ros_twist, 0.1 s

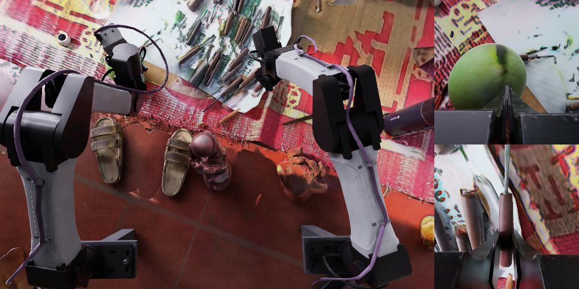R 514 -171 58, 31 -26 -91, -76 -65 -7, 14. L 563 277 143, 83 38 -40, 44 -90 7, 0. Camera 177 12 835, 15 -1 -99, -2 -100 1

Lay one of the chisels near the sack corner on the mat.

right_twist: {linear: {x: -0.018, y: -0.096, z: 0.057}, angular: {x: 0.00, y: 0.02, z: 0.46}}
right_gripper: {position: 0.000}
left_twist: {linear: {x: -0.061, y: 0.098, z: -0.001}, angular: {x: -0.04, y: 0.05, z: -0.01}}
left_gripper: {position: 0.000}
